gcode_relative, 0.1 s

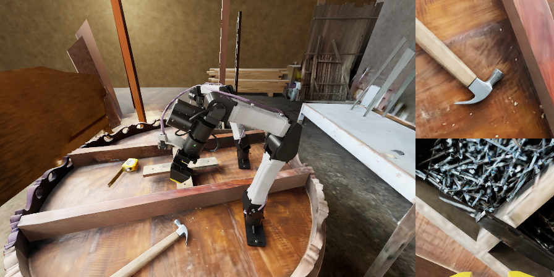R 316 -489 147, 10 2 -99, -71 -70 -8, 17. L 277 270 305, 48 1 -88, -1 -100 -1, 94. Camera 149 713 663, 7 -87 -48, -100 -8 0

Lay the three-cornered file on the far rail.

T1 G91 G1 X-12.4 Y-11.7 Z0.8 A0.1 B-0.2 C-1.4 S17.7
